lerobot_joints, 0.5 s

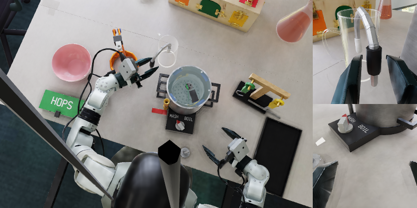R joints 4 -41 -2 -10 24 8 62, 219 -127 41, 36 86 -36, 90 -43 -11, 82. L joints -18 37 -1 7 -32 6 -36, 362 149 87, 78 -62 -8, -62 -78 0, 29. Camera 87 24 936, 18 7 -98, 38 -92 0
{"right_j1.pos": 4.3, "right_j2.pos": -41.2, "right_j3.pos": -2.3, "right_j4.pos": -10.3, "right_j5.pos": 23.6, "right_j6.pos": 8.2, "right_j7.pos": 62.1, "right_grip.pos": 100, "left_j1.pos": -17.7, "left_j2.pos": 36.7, "left_j3.pos": -1.2, "left_j4.pos": 6.6, "left_j5.pos": -31.6, "left_j6.pos": 5.6, "left_j7.pos": -36.5, "left_grip.pos": 35}

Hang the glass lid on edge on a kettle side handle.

{"right_j1.pos": -1.8, "right_j2.pos": -50.9, "right_j3.pos": -4.4, "right_j4.pos": -27.5, "right_j5.pos": 23.4, "right_j6.pos": 18.2, "right_j7.pos": 58.3, "right_grip.pos": 42, "left_j1.pos": -10.4, "left_j2.pos": 39.7, "left_j3.pos": 3.0, "left_j4.pos": 1.7, "left_j5.pos": -34.5, "left_j6.pos": 4.6, "left_j7.pos": -38.8, "left_grip.pos": 36}
